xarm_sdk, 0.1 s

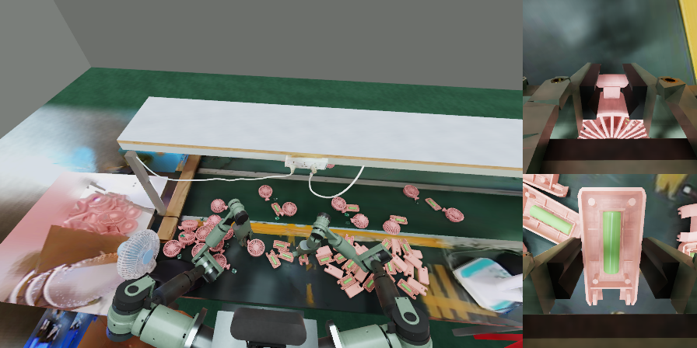R 383 -190 68, 9 3 -100, 22 -98 -1, 45. L 428 114 76, -10 -16 -98, 84 -54 0, 19. Camera -57 21 1251, 64 3 -77, 8 -100 2
right.set_servo_cartesian([383.2, -189.7, 68.1, -179.7, -5.6, 12.6])
right.set_gripper_position(509)
left.set_servo_cartesian([428.2, 113.9, 75.5, -180.0, 11.1, 57.1])
left.set_gripper_position(214)

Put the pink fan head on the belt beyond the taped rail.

right.set_servo_cartesian([397.3, -132.5, 72.8, -179.7, -5.8, 10.1])
right.set_gripper_position(387)
left.set_servo_cartesian([473.9, 114.5, 88.8, -180.0, 11.1, 67.0])
left.set_gripper_position(0)
